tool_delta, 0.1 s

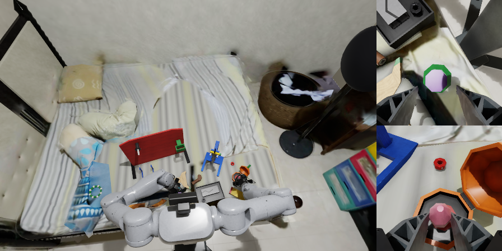R 354 1446 464, -6 75 66, 99 -1 11, 21. L -108 1384 340, 30 95 -12, -40 1 -92, 44. Camera 1524, -2 84 55, 100 2 0

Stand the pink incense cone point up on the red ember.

R502502506500501500479 L500500500500500500501
